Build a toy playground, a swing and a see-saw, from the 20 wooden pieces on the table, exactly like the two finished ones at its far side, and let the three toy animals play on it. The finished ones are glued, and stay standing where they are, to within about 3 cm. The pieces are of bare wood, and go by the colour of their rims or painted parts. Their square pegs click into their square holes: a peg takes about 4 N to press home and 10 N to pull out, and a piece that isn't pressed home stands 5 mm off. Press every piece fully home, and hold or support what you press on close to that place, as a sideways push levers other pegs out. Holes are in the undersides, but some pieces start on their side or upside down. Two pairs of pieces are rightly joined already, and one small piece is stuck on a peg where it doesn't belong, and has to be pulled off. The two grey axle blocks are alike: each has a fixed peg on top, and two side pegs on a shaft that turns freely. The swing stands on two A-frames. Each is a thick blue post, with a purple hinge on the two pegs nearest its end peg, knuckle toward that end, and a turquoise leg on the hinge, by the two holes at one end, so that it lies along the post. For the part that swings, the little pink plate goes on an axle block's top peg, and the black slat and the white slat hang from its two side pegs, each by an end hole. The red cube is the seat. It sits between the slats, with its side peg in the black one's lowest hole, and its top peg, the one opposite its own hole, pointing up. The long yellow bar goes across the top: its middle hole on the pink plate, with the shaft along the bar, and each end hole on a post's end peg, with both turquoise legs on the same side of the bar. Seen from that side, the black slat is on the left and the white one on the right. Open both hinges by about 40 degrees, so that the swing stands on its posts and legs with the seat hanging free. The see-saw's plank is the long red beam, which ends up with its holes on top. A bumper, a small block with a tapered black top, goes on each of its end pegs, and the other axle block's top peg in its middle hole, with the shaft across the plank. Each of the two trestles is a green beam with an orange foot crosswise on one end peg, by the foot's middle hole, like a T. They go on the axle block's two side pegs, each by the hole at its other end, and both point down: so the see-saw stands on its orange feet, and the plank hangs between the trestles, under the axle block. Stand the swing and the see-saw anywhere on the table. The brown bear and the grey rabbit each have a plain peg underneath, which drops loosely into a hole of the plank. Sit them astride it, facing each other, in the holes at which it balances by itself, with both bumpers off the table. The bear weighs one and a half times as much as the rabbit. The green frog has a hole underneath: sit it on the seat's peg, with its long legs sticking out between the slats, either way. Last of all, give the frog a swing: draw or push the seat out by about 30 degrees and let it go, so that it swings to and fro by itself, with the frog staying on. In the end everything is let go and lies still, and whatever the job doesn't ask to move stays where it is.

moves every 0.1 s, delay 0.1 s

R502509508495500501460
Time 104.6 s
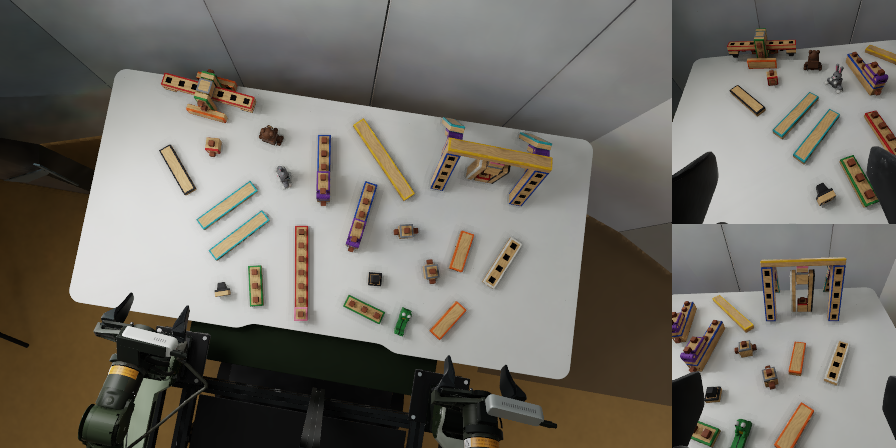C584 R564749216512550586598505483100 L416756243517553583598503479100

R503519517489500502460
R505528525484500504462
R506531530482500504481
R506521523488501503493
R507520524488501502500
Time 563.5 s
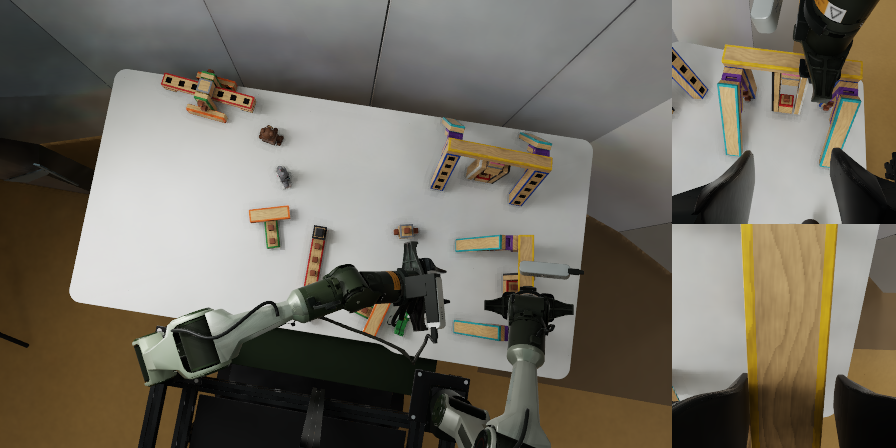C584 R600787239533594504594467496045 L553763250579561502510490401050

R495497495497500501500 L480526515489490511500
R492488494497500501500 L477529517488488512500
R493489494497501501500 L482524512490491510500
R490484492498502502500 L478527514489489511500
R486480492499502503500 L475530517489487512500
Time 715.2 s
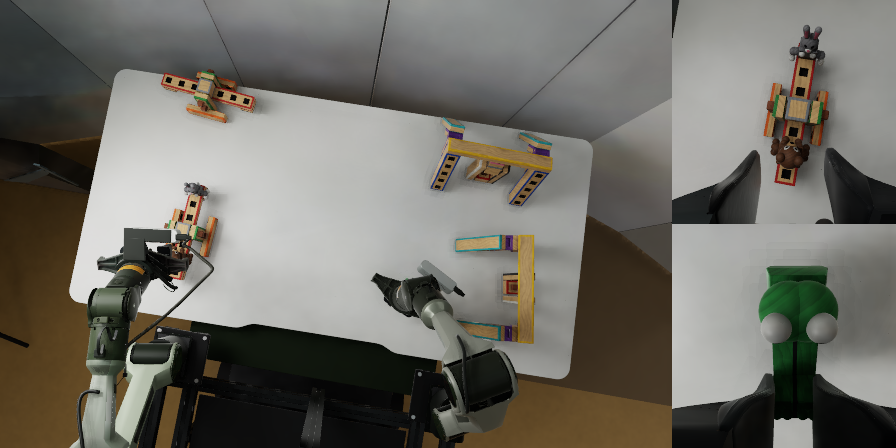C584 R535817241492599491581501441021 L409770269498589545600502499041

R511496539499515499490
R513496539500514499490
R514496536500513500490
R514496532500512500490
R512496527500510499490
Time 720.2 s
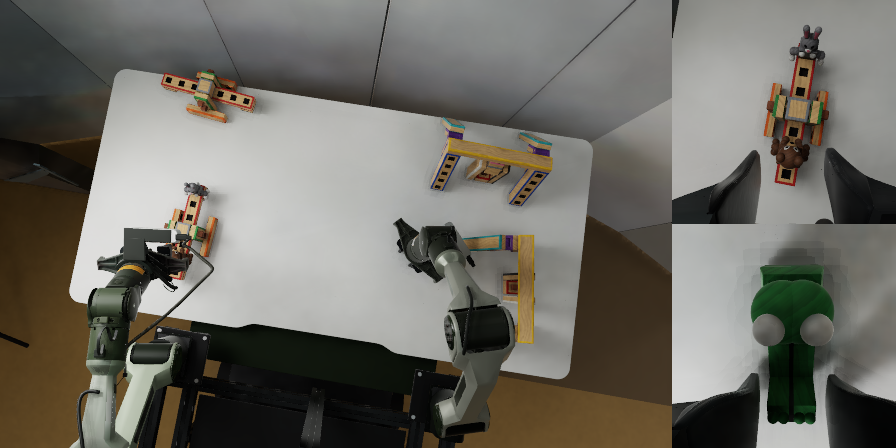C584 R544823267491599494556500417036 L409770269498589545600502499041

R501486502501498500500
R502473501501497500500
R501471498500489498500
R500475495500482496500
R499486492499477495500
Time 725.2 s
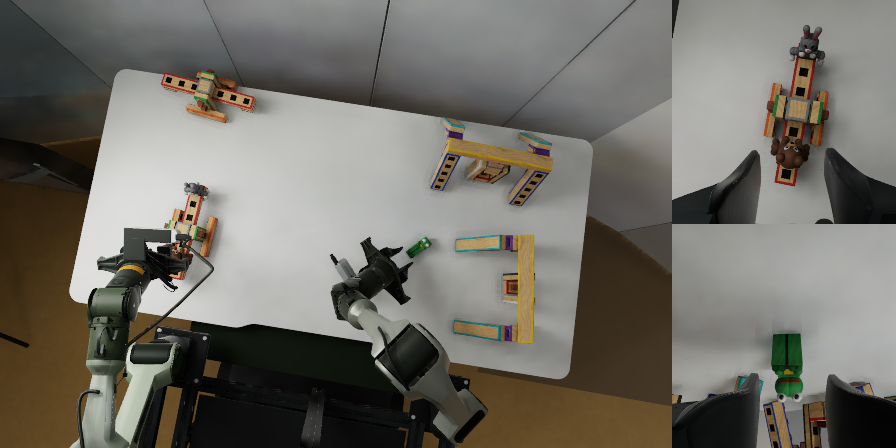C584 R539814265556573540445497583036 L409770269498589545600502499041

R504501497498499497500
R504501497498499497500
R504500497
R504500498
R503499498
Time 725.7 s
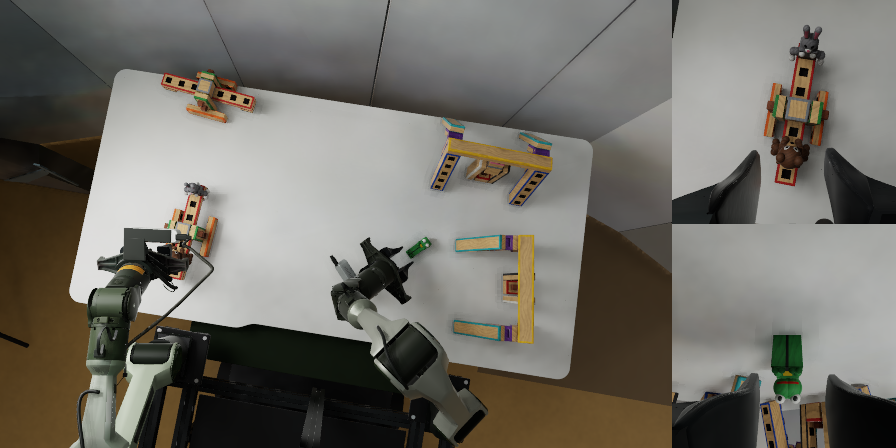C584 R539815265556572540443499582036 L409770269498589545600502499041

R503499498
R502499499
hold
hold
hold
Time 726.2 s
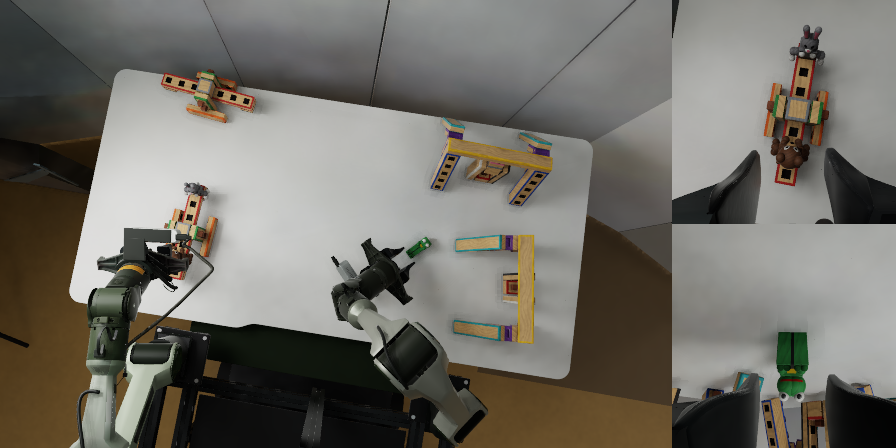C584 R540814264558572539443500582036 L409770269498589545600502499041

hold
R503505502
R507508504
R508510506
R506508506
R504508506501499502500
R503509505
R503510505
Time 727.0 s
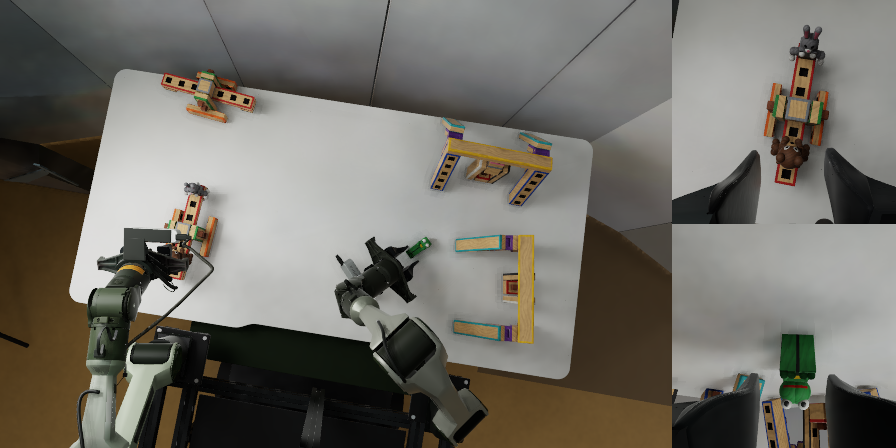C584 R543817265559571540443501582036 L409770269498589545600502499041

R503510505
R504509505
R502507504
R501505503
R499504502
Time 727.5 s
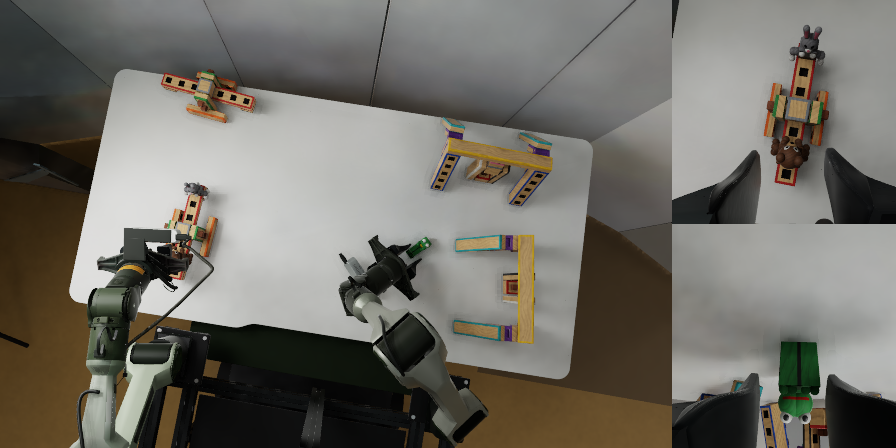C584 R544819267559571540443501582036 L409770269498589545600502499041

R499504502
R499504502
R499503502
R499502501
hold
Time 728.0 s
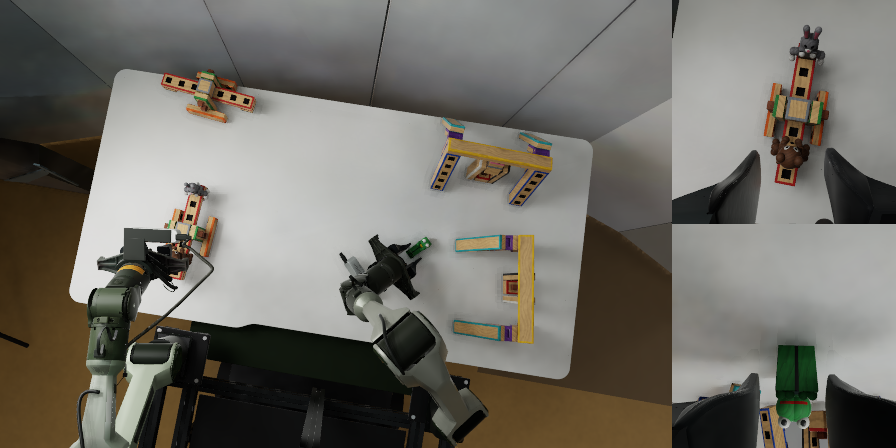C584 R544820267558571540443500582036 L409770269498589545600502499041

hold
hold
hold
R500500500500499500464
R500500500500499500463
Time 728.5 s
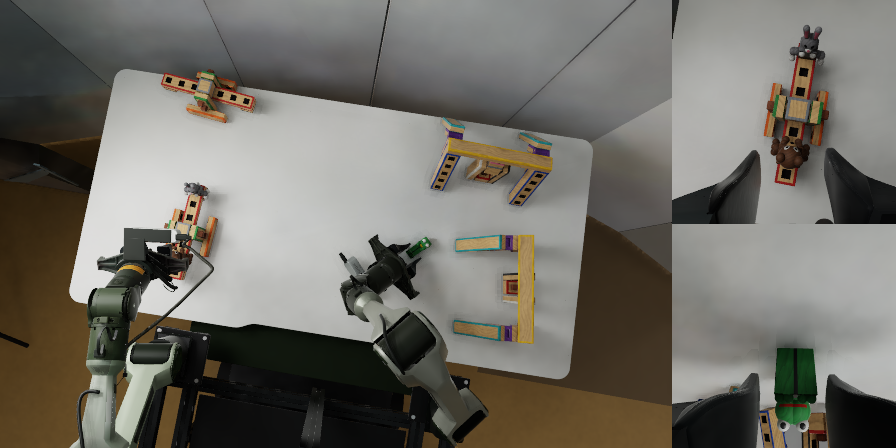C584 R544820267557572540442500582029 L409770269498589545600502499041

R500500500500499500477
R499500500500500500480
R499500500500500500480
R499500500500500500480
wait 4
R505488499500503500490
R509477497500505500490
R522474490500512500490
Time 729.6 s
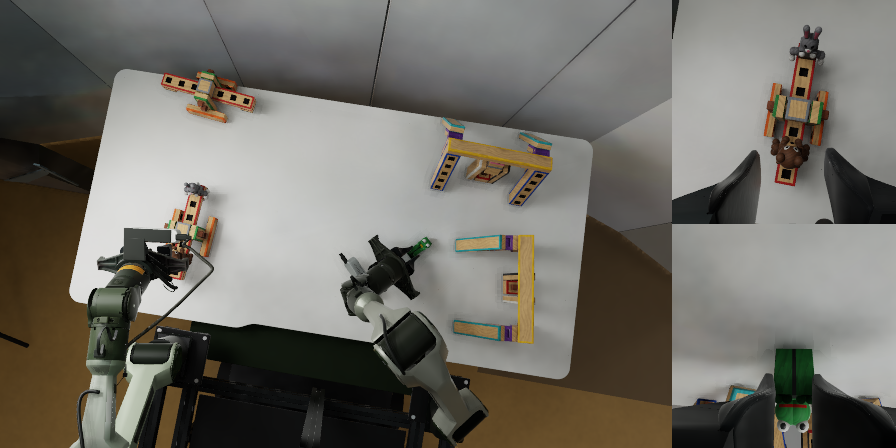C584 R544819267557572540442500582020 L409770269498589545600502499041

R535477484500519498490
R532485485500517497490
R533488482499518497490
R535487479499521497490
R528489483500517498490
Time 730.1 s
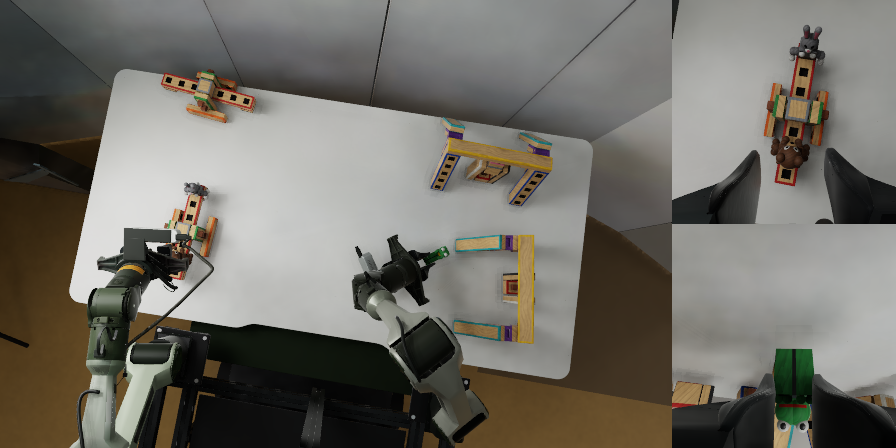C584 R555813261564572525463500593020 L409770269498589545600502499041

R530488478500519497490
R532488474500521498490
R525489480500517498490
R529487480500518498490
R530486482501517498490
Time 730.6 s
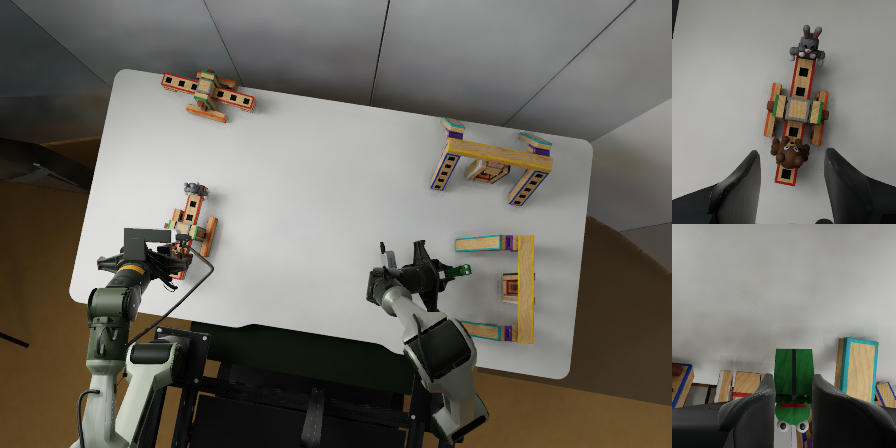C584 R565810254569572509485502599020 L409770269498589545600502499041

R531486482501517499490
R530488485501513498490
R526490489501509498490
R522492492501506498490
R519492495501504499490
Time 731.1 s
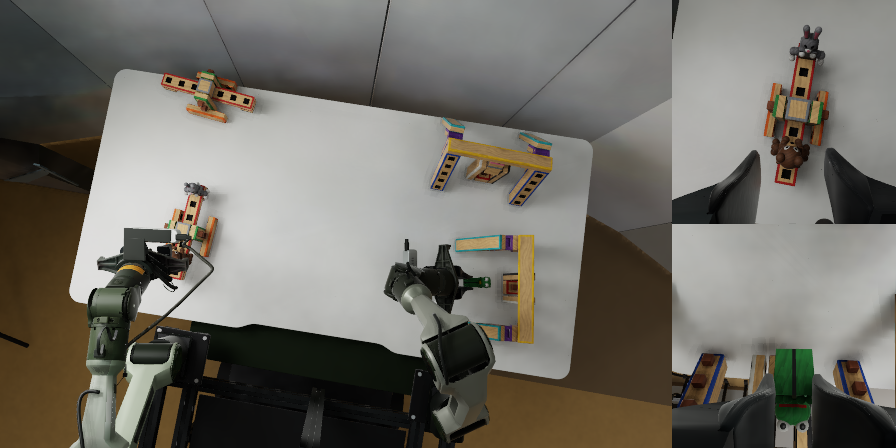C584 R575808249570571498502501600020 L409770269498589545600502499041

R516493498
R513494499501502499490
R511495500
R510496500
R511496500
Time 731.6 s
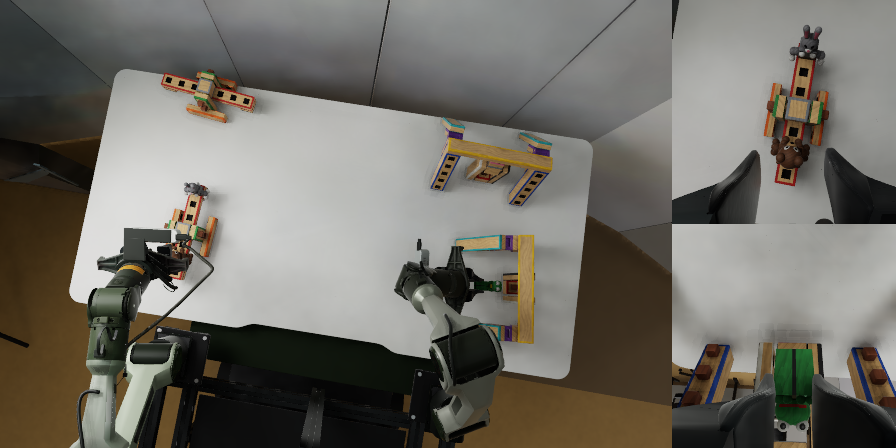C584 R580806248570571496505500600020 L409770269498589545600502499041

R509496500501500500490
R506496500
R503496500
R502497501
R502497501
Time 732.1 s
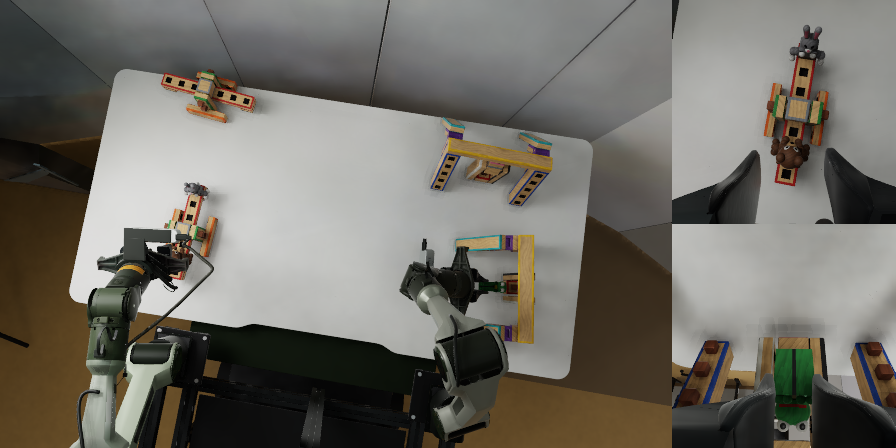C584 R582806248570571496506500600020 L409770269498589545600502499041

R501497501
R501497500
hold
hold
hold
hold
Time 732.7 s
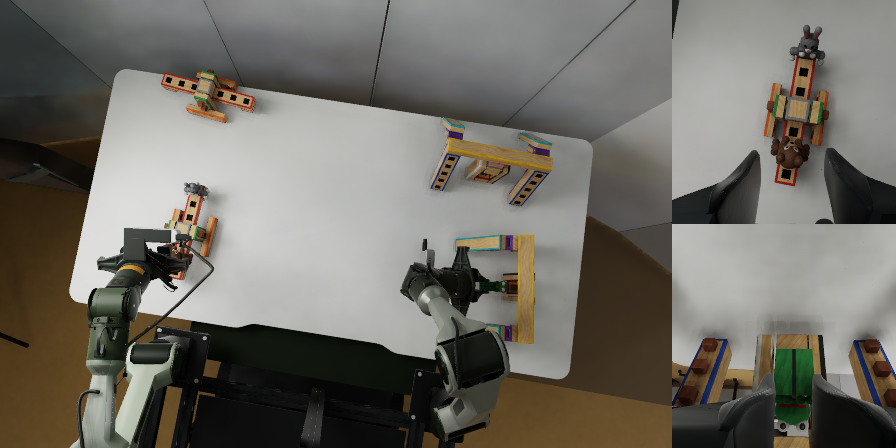C584 R582805248570571497505499600020 L409770269498589545600502499041

R503500500
R506500500
R509500500500501499490
R510501500
R509501500500500499490
R508501500
R508501500
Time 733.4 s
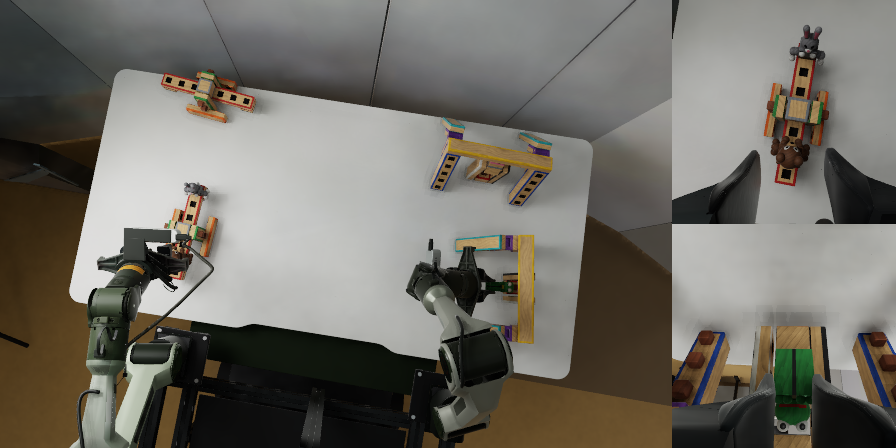C584 R586805248571570496506500600020 L409770269498589545600502499041

R508501500
R508501500
R508501500
R508501500
R508500500
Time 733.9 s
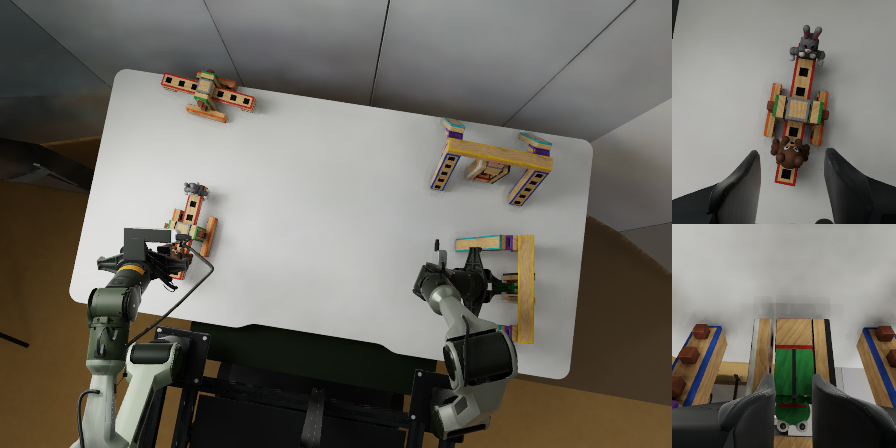C584 R590805247571570496506500600020 L409770269498589545600502499041

R506500501
R504500501
R502501501
R501502500
R500502500
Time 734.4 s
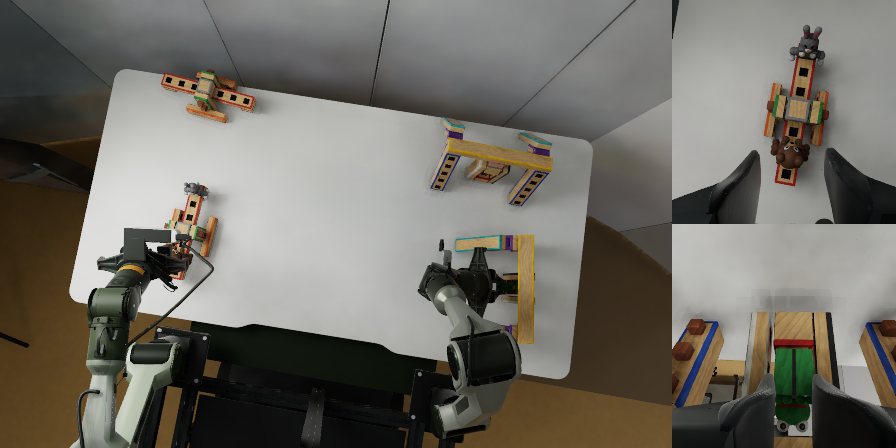C584 R591805247571570496506500600020 L409770269498589545600502499041

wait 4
R500502500
R500502500
R499503500
R499503500
R499503500
R499504500
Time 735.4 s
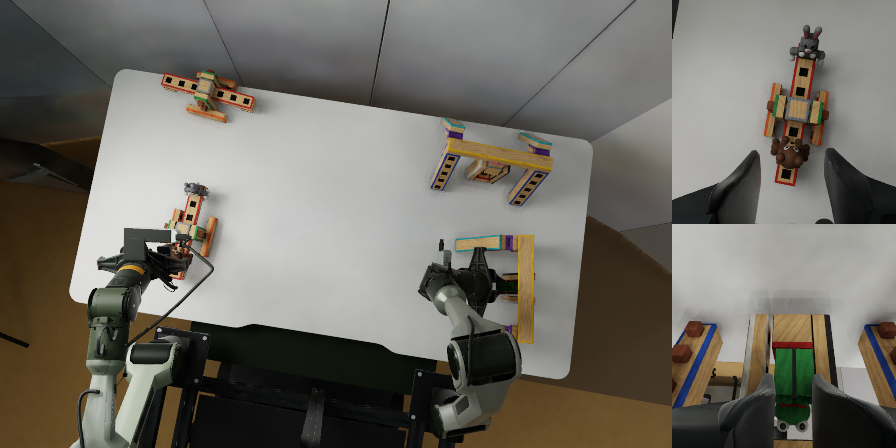C584 R591806248571570497505499600021 L409770269498589545600502499041

R499504500
R499504501
R499503500
R500504500
R501505500
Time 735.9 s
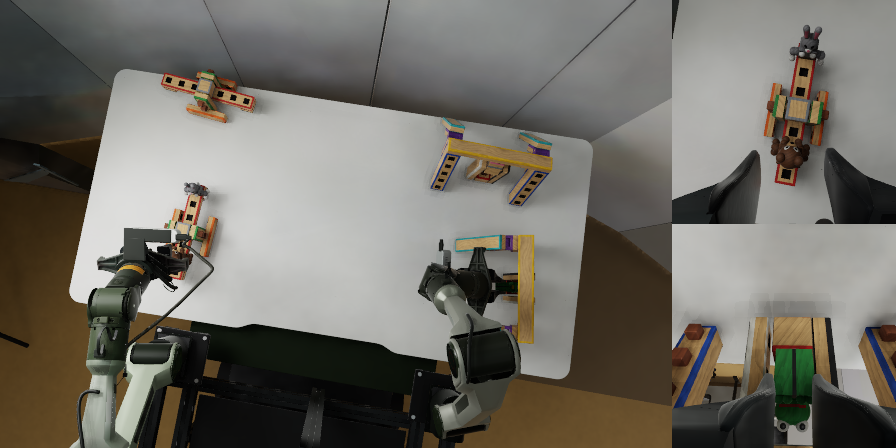C584 R591806248571570497506499600021 L409770269498589545600502499041

R501505500
R500504499
R500503499
R500503499
R499503499
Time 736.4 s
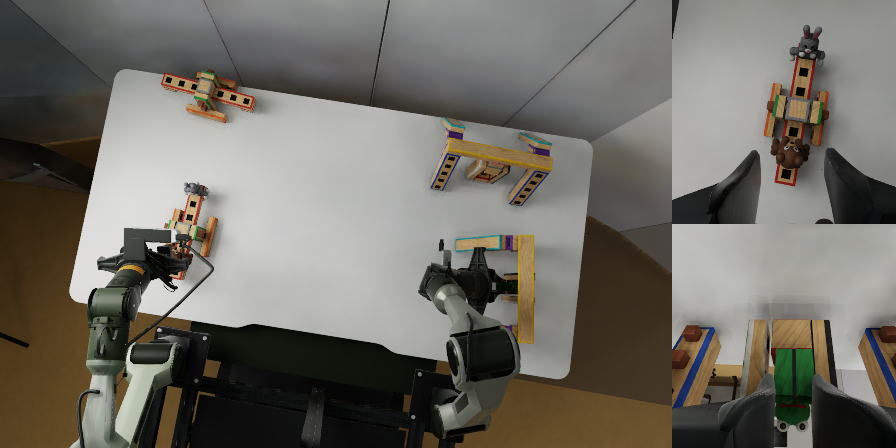C584 R592807248571570497505499600021 L409770269498589545600502499041

R499503499
R499502500
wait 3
R500500500500500499490
R501501500500500498490
R500500500500500501490
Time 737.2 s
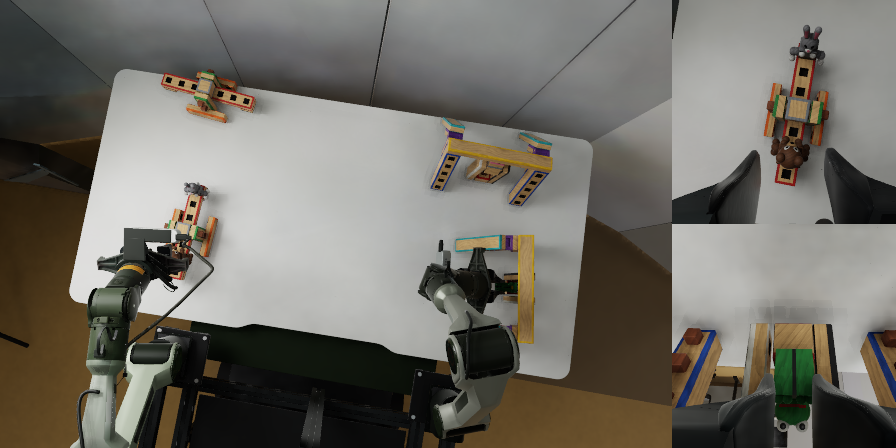C584 R592808247571570496506500600021 L409770269498589545600502499041

R498498500501500505490
R496497501501500508490
R495496501501500510490
R494496500501500511490
R494496500501500511490
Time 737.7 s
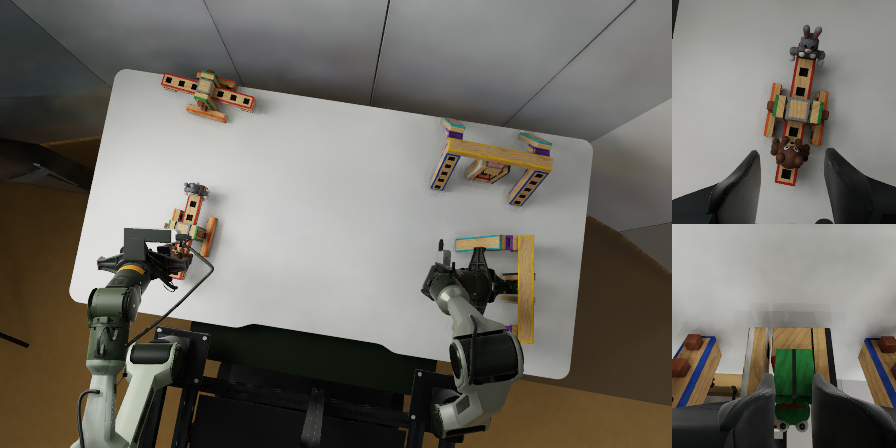C584 R590808248565576497505500600021 L409770269498589545600502499041

R493496500501500511490
R493496500501500512490
R493495500501500512490
R494494501501500512490
R493494501502500512490
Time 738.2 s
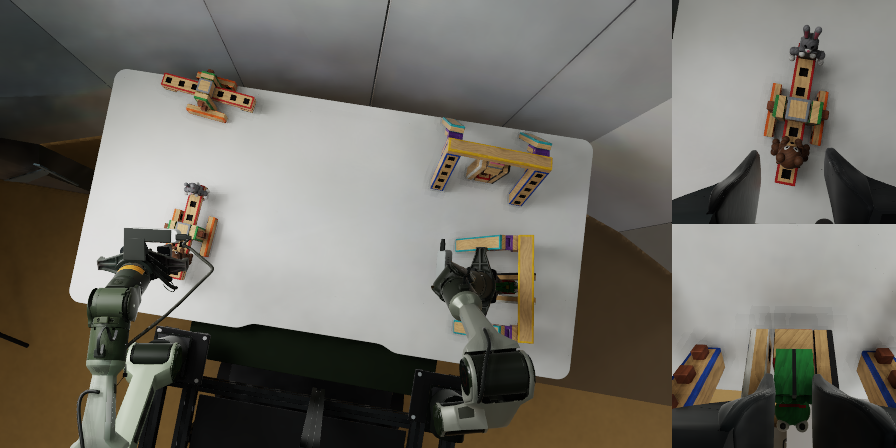C584 R589807247555583497505500600021 L409770269498589545600502499041

R493493502502501512490
R493493502502501512490
R493493502502501512490
R494493502502501511490
R494492502502501511490
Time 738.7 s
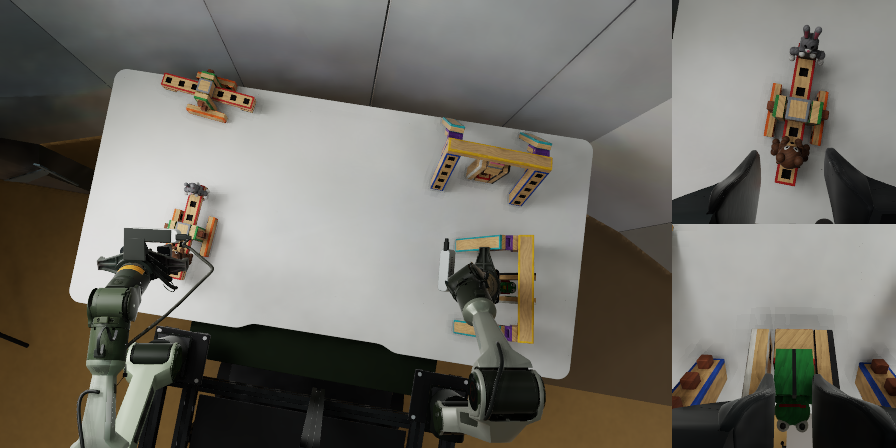C584 R587805247543590497505501600021 L409770269498589545600502499041

R494492502502501511490
R494492502502500512490
R494492502502500512490
R494491502502501512490
R495493503502501508490
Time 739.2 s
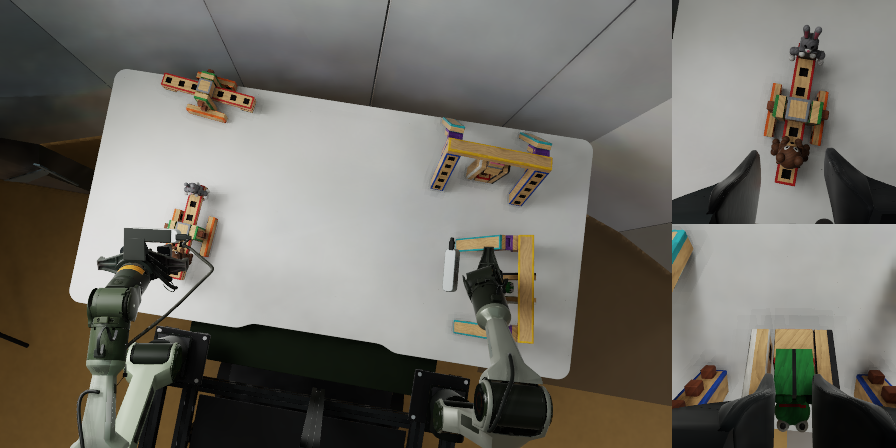C584 R585802247528596498505501600021 L409770269498589545600502499041

R496495502502501505490
R497497502501501503490
R498497502
R498497502
R497497502
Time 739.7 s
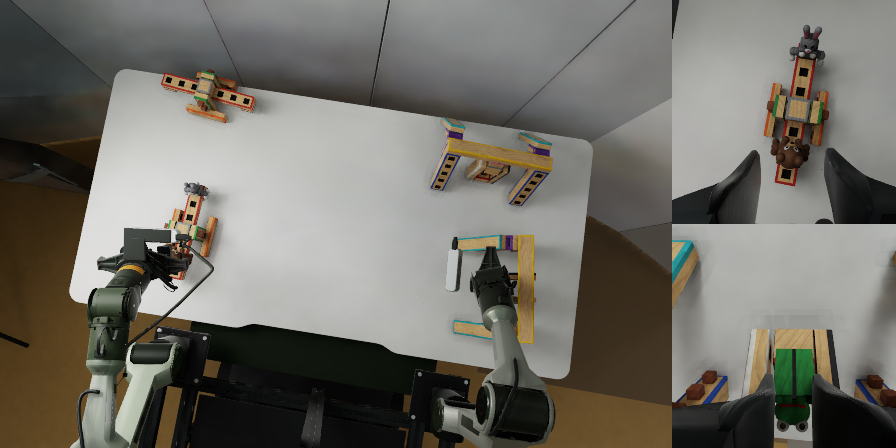C584 R585802248525597498505501600021 L409770269498589545600502499041

R498498502
R499498502
R499499501
hold
hold
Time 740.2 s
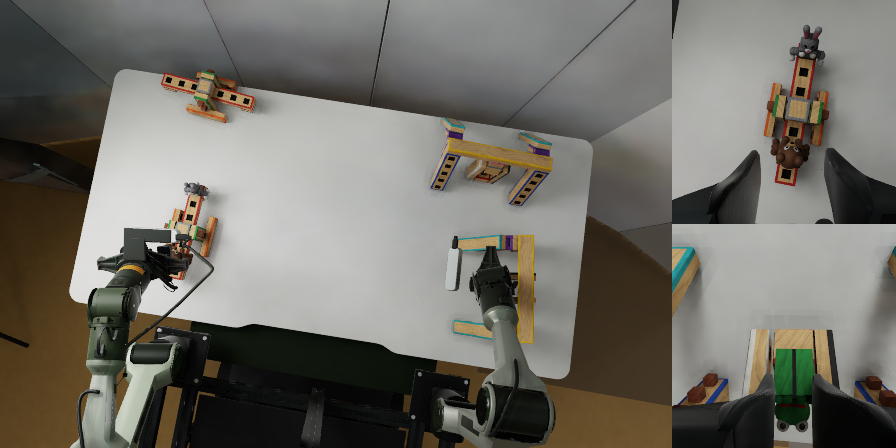C584 R584801248523597498506501600021 L409770269498589545600502499041

hold
R500499501501500499524
R500499501501500499524
R501500501501500500520
hold
hold
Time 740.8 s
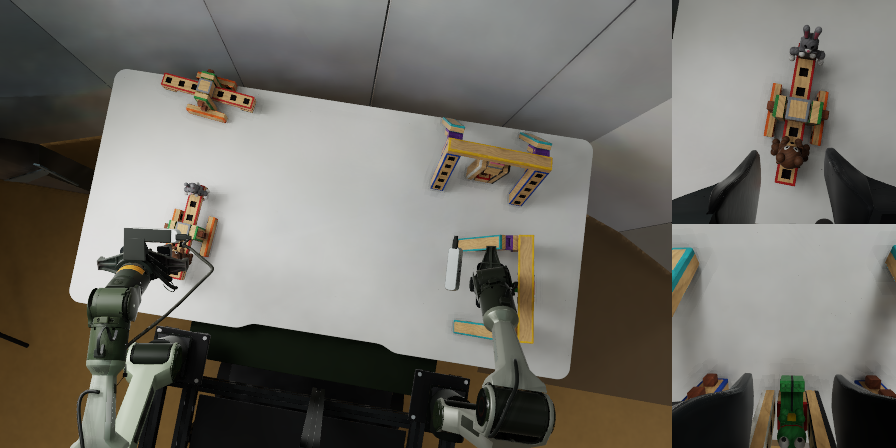C584 R584801248523597498506500600043 L409770269498589545600502499041

hold
hold
hold
hold
R490491499
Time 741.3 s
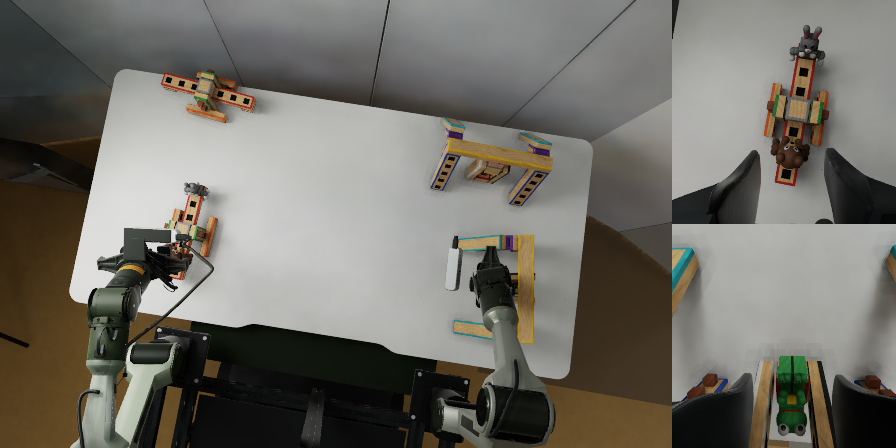C584 R584801248523597499506500600043 L409770269498589545600502499041

R481482500
R477475498502507501500
R478471494504514502500
R487475492506520503500
R494481491508523504500
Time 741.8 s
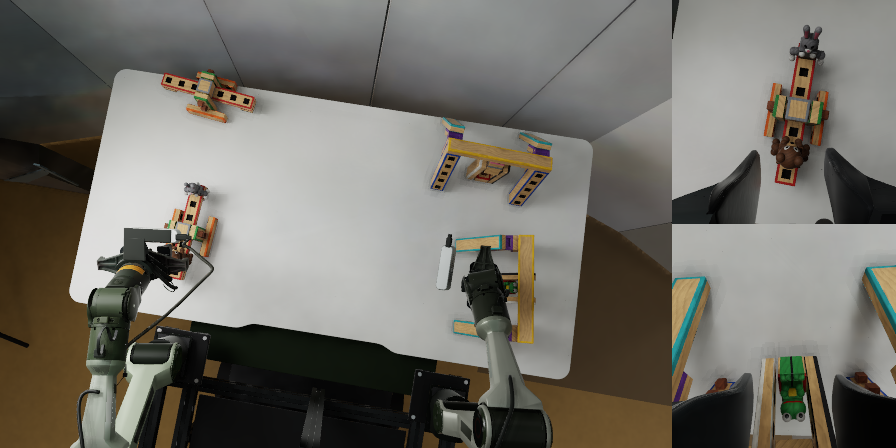C584 R578793248522597502513495599043 L409770269498589545600502499041

R498485492508524504500
R500488491508524505500
R502489489507524505500
R502490489507524505500
R501489490507524505500
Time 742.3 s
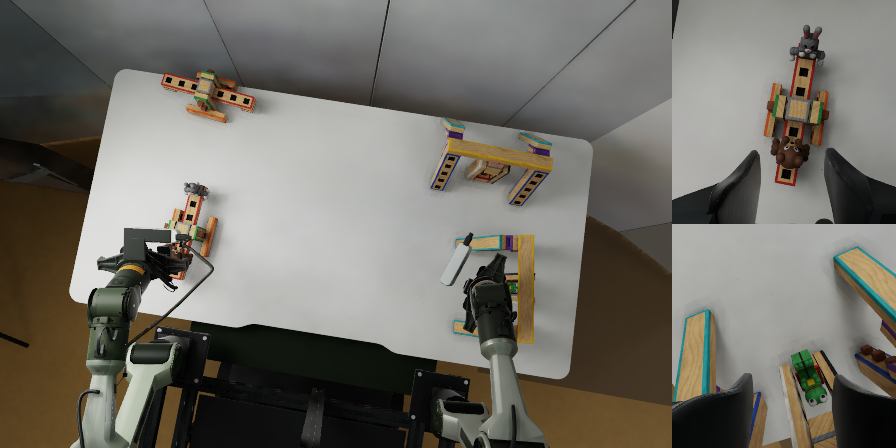C584 R577787246519598509543483589043 L409770269498589545600502499041

R501489490508524506500
R501489490508524506500
R501489491508524506500
R501489492508524507500
R501489493508524507500
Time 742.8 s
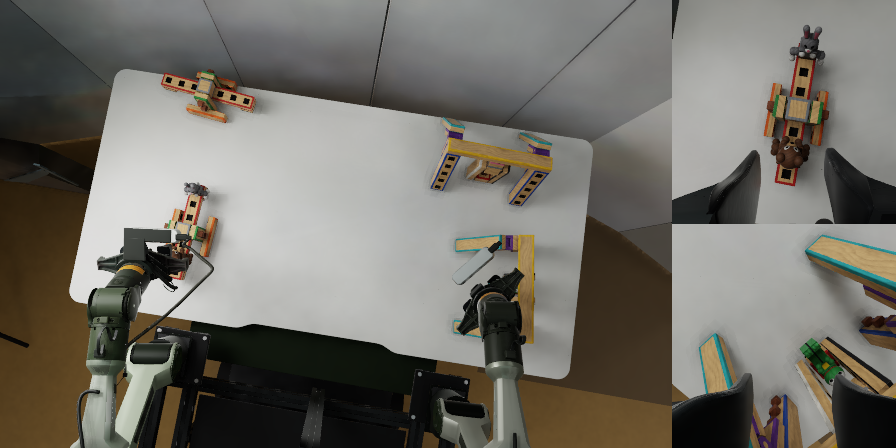C584 R577782244516597517570477568043 L409770269498589545600502499041

R501489493508524507500
R500489492508524507500
R500489492508523508500
R500489493508523508500
R500489493508523509500
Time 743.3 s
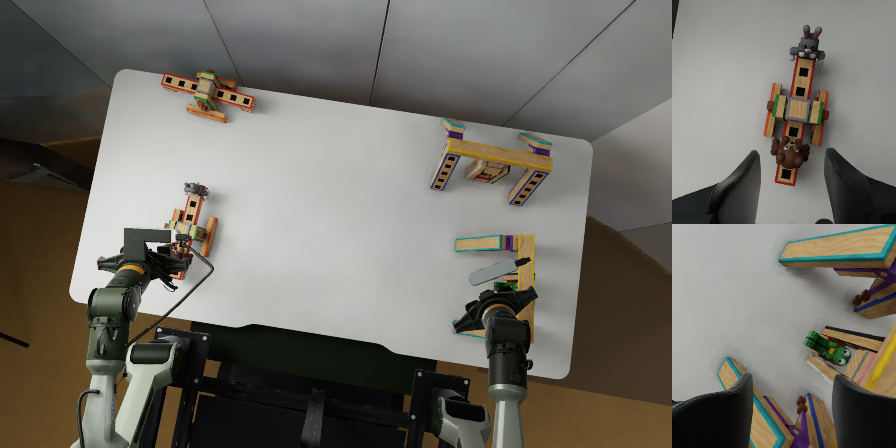C584 R577777242514595527590477536043 L409770269498589545600502499041

R500489493508523509500
R500489493508523509500
R500489493508522509500
R499489494508522510500
R499489494509522510500
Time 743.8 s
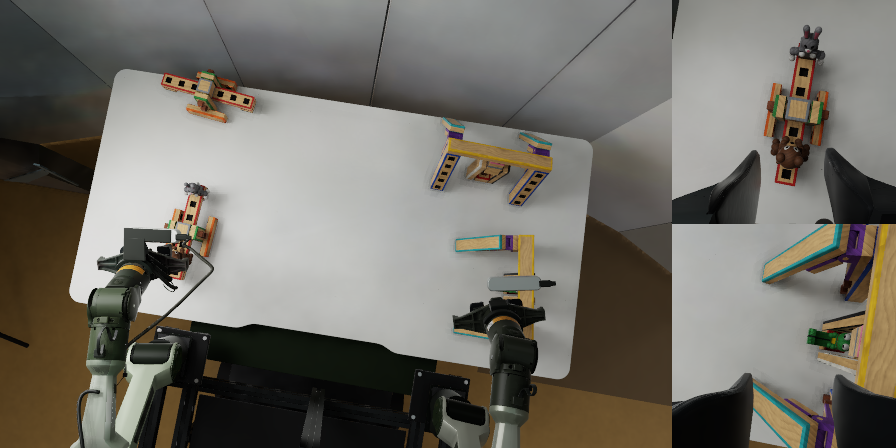C584 R577772240513593535598483507043 L409770269498589545600502499041

R499489494509522510500
R499489494509522510500
R500489495508520510500
R500490495507518509500
R499494496504511506500
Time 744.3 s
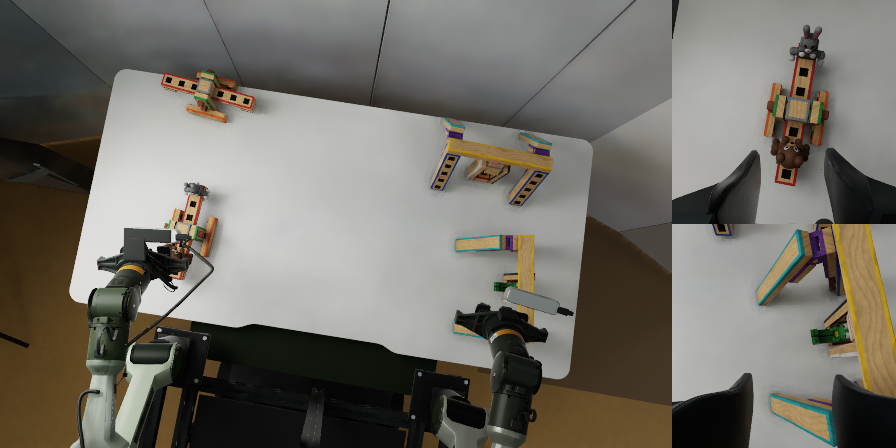C584 R577767239513589544597498475043 L409770269498589545600502499041

R499498497501506504500
R499501498500503502500
R500501498
R500501498
hold
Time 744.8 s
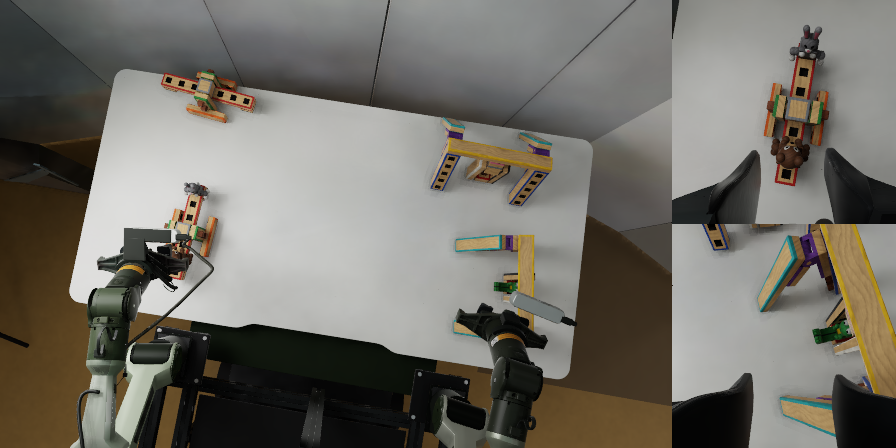C584 R577766238513588545595501470043 L409770269498589545600502499041

hold
hold
hold
hold
hold
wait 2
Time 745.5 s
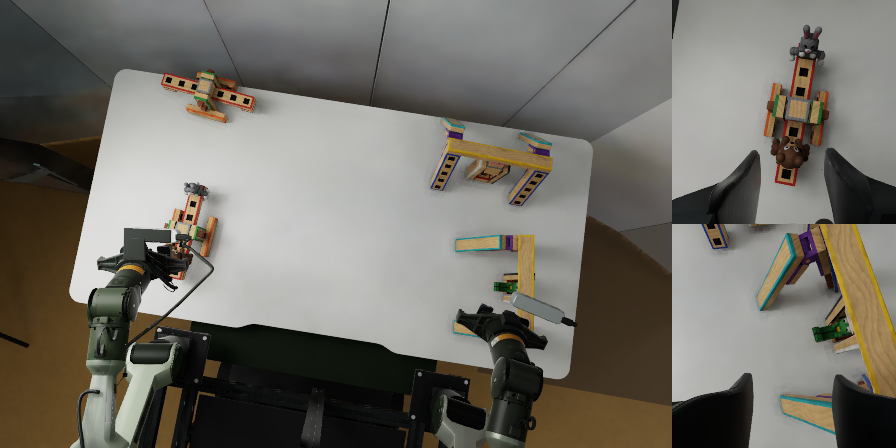C584 R577766238513589545595501470043 L409770269498589545600502499041

hold
hold
hold
hold
hold
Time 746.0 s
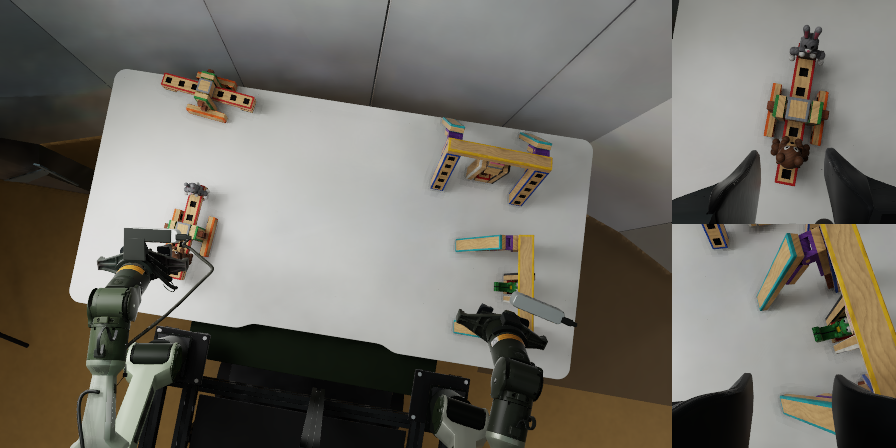C584 R577766238513589545595501470043 L409770269498589545600502499041

done
